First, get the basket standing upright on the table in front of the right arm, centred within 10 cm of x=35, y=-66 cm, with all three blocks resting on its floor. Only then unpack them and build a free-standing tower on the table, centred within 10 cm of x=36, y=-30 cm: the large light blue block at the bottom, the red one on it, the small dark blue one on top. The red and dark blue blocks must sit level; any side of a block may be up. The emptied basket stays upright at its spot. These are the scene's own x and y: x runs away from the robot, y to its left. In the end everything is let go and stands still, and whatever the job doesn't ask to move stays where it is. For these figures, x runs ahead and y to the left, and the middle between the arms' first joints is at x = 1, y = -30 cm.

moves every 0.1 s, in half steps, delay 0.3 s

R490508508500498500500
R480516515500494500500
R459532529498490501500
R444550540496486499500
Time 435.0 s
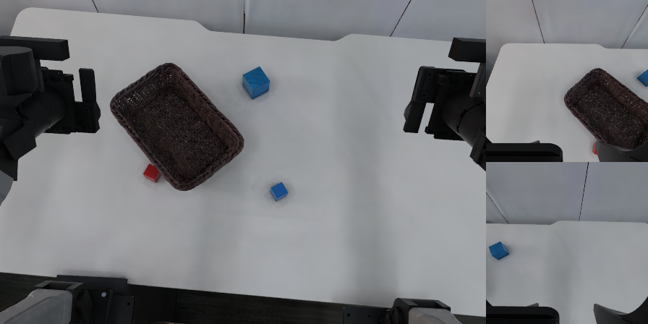C570 R581650324506566574600500492074 L429661328503569572600501495074

R439566544492486501500
R442580546487486500500
R445584544487488498500
R443588543489488498500
R461574528489492498500
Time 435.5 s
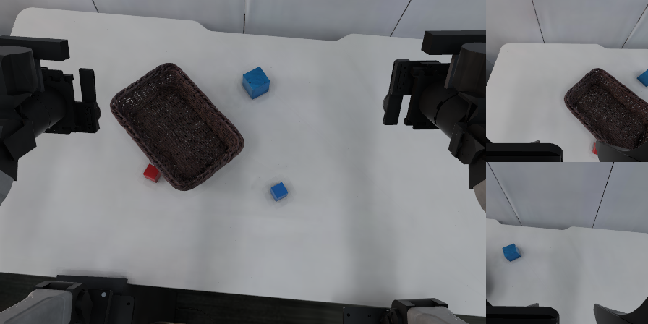C570 R571653331497564577600500503074 L429661328503569572600501495074

R461574528490492497500
R458578531489492498500
R446588540489488498500
R459580527488492496500
R457570530490490497500
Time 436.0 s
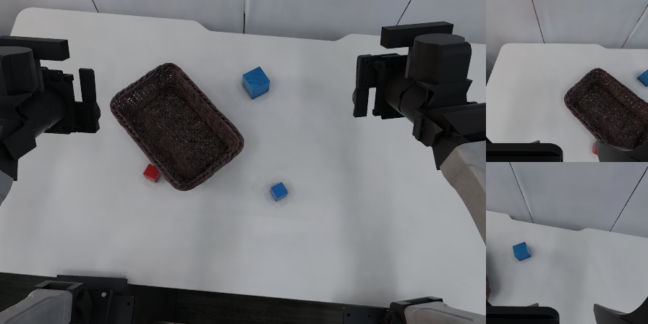C570 R561660339491565575599500512074 L429661328503569572600501495074

R455562535493490498500
R441570544493486498500
R452558533493488498500
R451552536495488498500
R449548541497486499500
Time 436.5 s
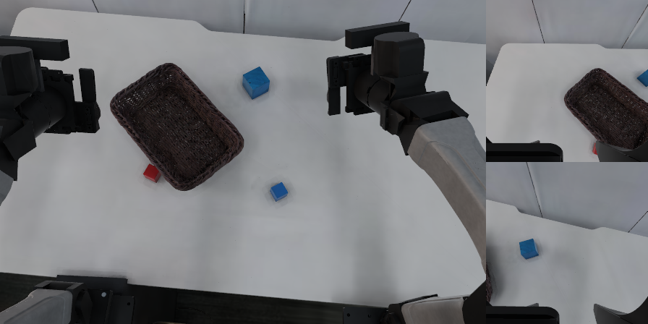C570 R551671345486569571598500520074 L429661328503569572600501495074

R437556551497482499500
R450554534495484498500
R449560530492482496500
R446560533493482498500
R433564544495478498500
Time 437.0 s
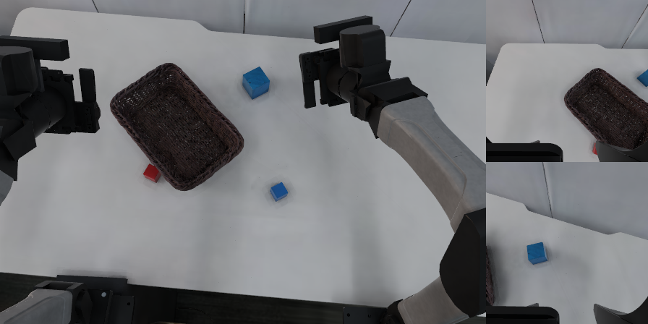C570 R541679353481569569596500527074 L429661328503569572600501495074

R448560526495482498500
R447564525492480496500
R446564527492480496500
R441566537492480496500
R448568522492480496500
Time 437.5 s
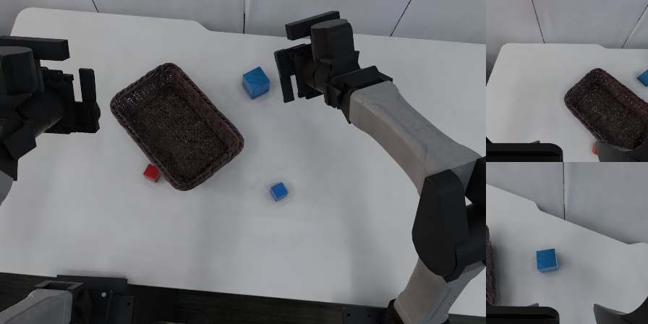C570 R532685359475570567594500535074 L429661328503569572600501495074

R458568512490482495500
R465562510490484495500
R469554513492486496500
R472556505490486495500
R476558498488488496500
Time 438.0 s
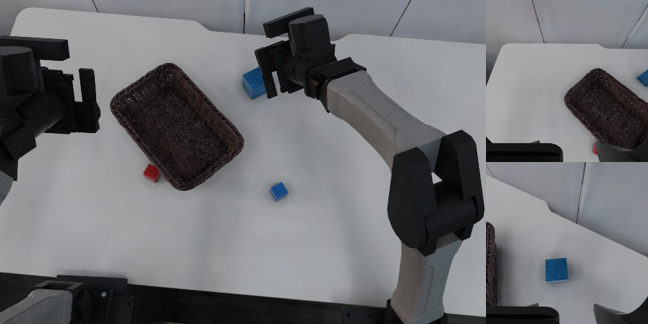C570 R523691367470570565591500542074 L429661328503569572600501495074

R479558495488488496500
R482560489487490494500
R483560489487490494500
R482560491487490494500
R486558490487490494500
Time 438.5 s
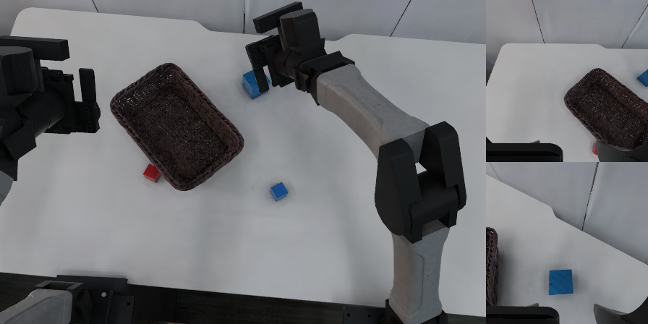C570 R519692370467569564589500546074 L429661328503569572600501495074

R491556486487492494500
R496554482487492492500
R497552480487492492500
R497552480485492493500
R497554480485494493500
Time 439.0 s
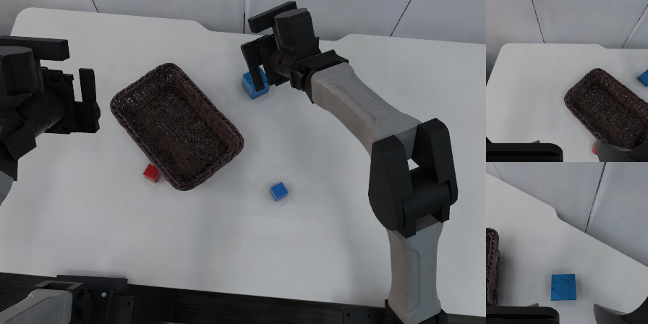C570 R517693372466568564588500547074 L429661328503569572600501495074

R499550479485494494500
R502536480488496496500
R502516487495498498500
R502504495
hold
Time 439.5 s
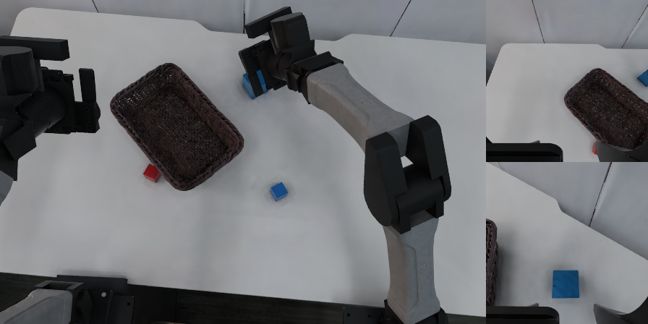C570 R516699370466573559587501550074 L429661328503569572600501495074

hold
R499506504
R497512510
R491526518
R488538525
R481548536
R478546546505502502500
R477534550510502505500
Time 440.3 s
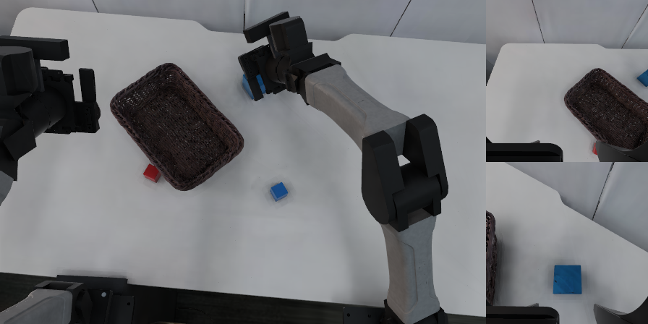C570 R516704370466575557586501550074 L429661328503569572600501495074

R477524550512502504500
R480514547512502504500
R480506545513502506500
R483500542513502506500
R483498537512502504500
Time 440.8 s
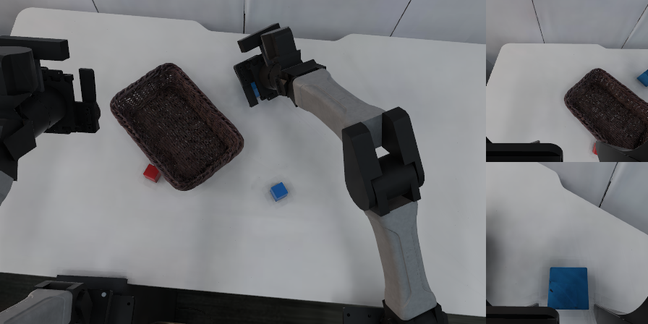C570 R514716373467577554586501551074 L429661328503569572600501495074

R485496535510502505500
R486496532510502505500
R489492529510504505500
R490490527510504505500
R490488527510504505500
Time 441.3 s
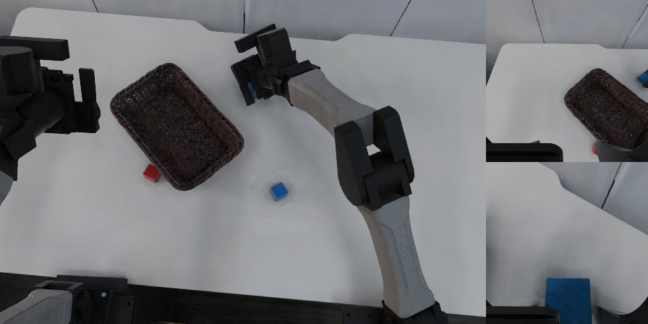C570 R513719376466576555586501551074 L429661328503569572600501495074

R490488527510502505500
R490488525510504503500
R490488525510504503500
R493488522508504504460
R496490514505502502460
R501494508503502501460
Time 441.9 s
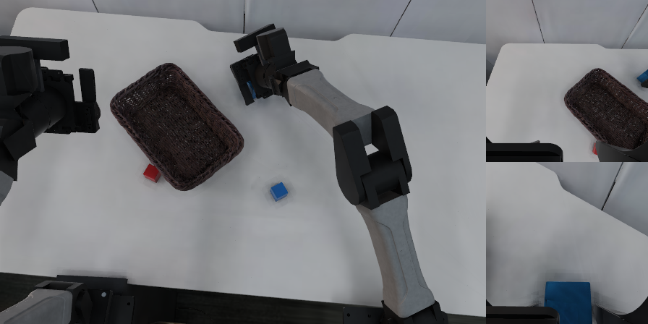C570 R512719377466575556586501551074 L429661328503569572600501495074

R504498505501502502460
R503498503500502500460
R503498503500502500460
R504482499
R509466495
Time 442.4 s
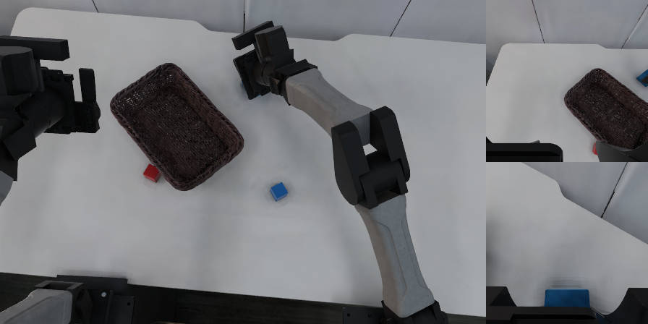C570 R511718378465574558586501551046 L429661328503569572600501495074

R511426482500500500490
R515384469500498500490
R513342451500494500490
R510354456503494501490
R506346449503492501490
R497364429499492498490
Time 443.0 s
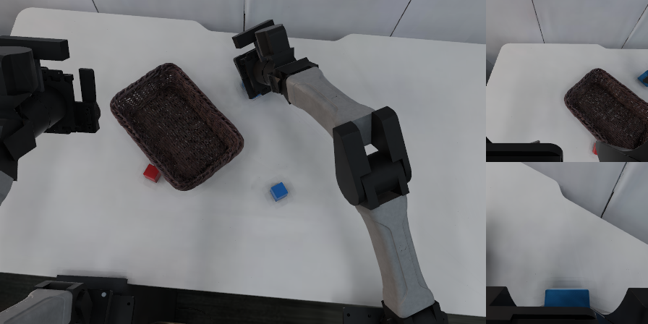C570 R511712377465575557586501551046 L429661328503569572600501495074

R488378398490488495490
R473398386489488493490
R463414386490488495490
R462434390492492494490
R485462414490496495490
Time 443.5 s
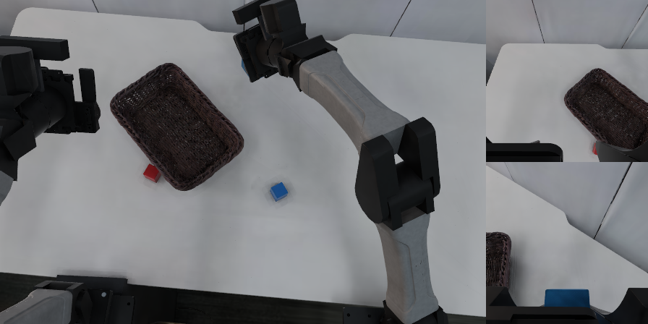C570 R508686370461570560584500554046 L429661328503569572600501495074

R486478418491498493490
R480486418492500494490
R471484410494500494490
R476476424
R470478426
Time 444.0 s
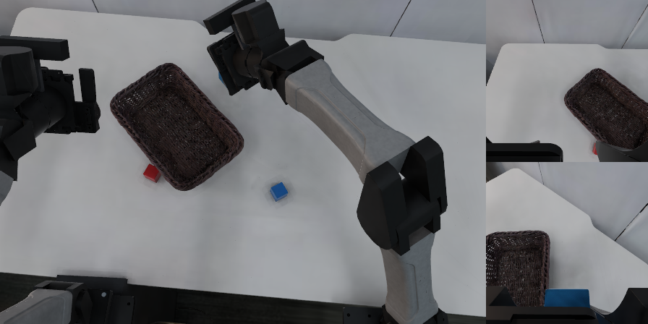C570 R498680358458572556581501559046 L429661328503569572600501495074

R471484429499500498490
R468496426499500498490
R479490444
R476500449505500502490
R474508454506500504490
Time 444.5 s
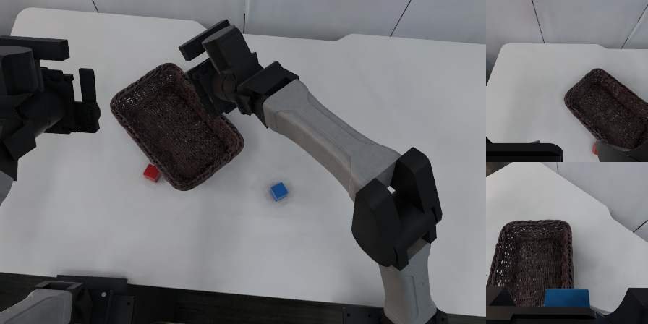C570 R488683345459575552579501561046 L429661328503569572600501495074

R475514458508500506490
R478504467508500506490
R483504474508498506490
R488502485508500506490
R497508491506500504490
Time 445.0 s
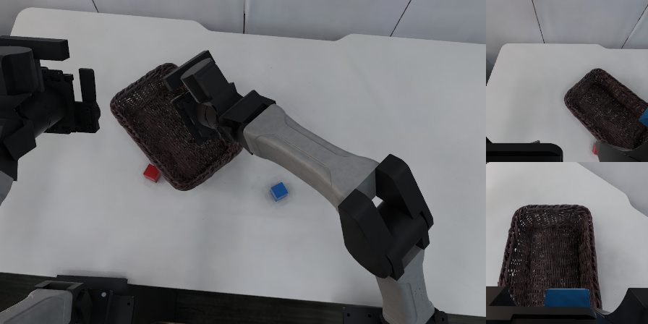C570 R481692335459576550577500563046 L429661328503569572600501495074

R501512489
R502512487
R501516485
R502520482
R504524482
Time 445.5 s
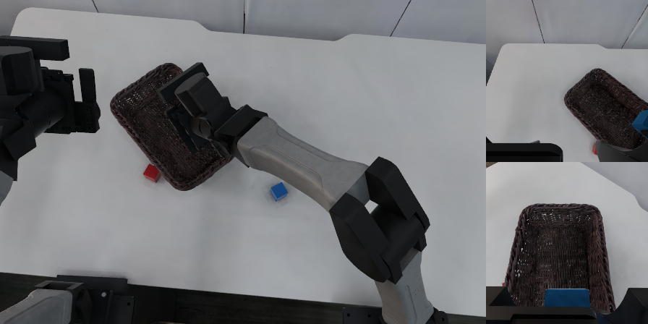C570 R479694334456574552577501564046 L429661328503569572600501495074

R507528483
R509530482499500496490
R509526484
R510524486
R512522485
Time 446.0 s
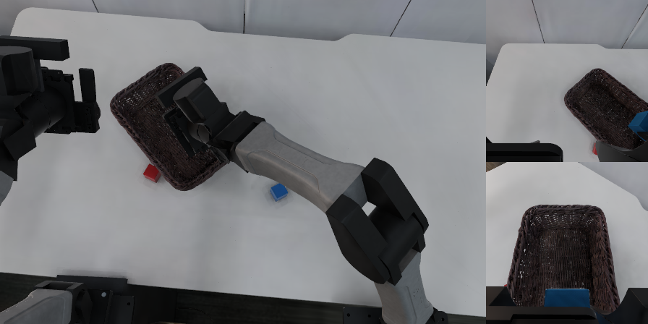C570 R477696334455572553577501564046 L429661328503569572600501495074

R512522485
R514524485498500494490
R513524483496500495490
R512520485496500495490
R506506492
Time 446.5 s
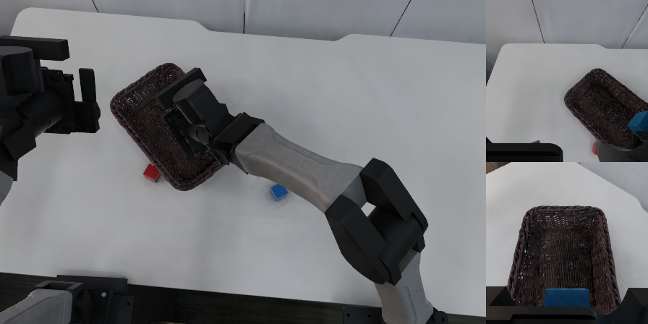C570 R477696334455572553577501564046 L429661328503569572600501495074

R503498497
R504496499
R504496499
R502494499
R500494500
